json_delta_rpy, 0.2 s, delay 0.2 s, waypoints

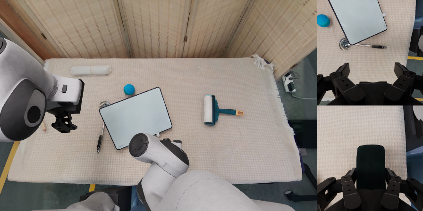R 202 -80 76, -3 -34 -94, -100 8 0, 53. L 333 253 327, 1 1 -100, -100 1 -1, 85. Camera 130 -30 870, 38 0 -92, -4 -100 -1

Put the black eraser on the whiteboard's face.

{"right": {"position": {"x": 21.9, "y": 23.6, "z": 24.2}, "rotation": {"roll": 1.4, "pitch": -4.8, "yaw": 1.3}, "grip": 0.15}}
